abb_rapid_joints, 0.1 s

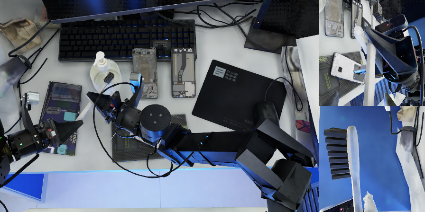R joints 54 111 55 57 -4 88, 312 141 188, 53 85 -3, -2 -2 -100, 7. L joints 6 50 27 -13 57 -29, 246 178 183, 50 -80 -34, -22 -49 84, 46. Camera -2 -4 866, 39 -2 -92, -1 -100 1
T_ROB_R: MoveAbsJ [54.1,110.9,54.5,56.8,-4.2,87.8], vmax, fine, tool0;
T_ROB_R: g_MoveTo 7.0;
T_ROB_L: MoveAbsJ [5.8,49.7,27.1,-12.9,57.5,-28.5], vmax, fine, tool0;
T_ROB_L: g_MoveTo 45.8;

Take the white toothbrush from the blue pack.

T_ROB_R: g_MoveTo 0.0;
T_ROB_L: MoveAbsJ [10.0,53.2,12.9,27.5,69.4,-67.1], vmax, fine, tool0;
T_ROB_L: g_MoveTo 46.0;
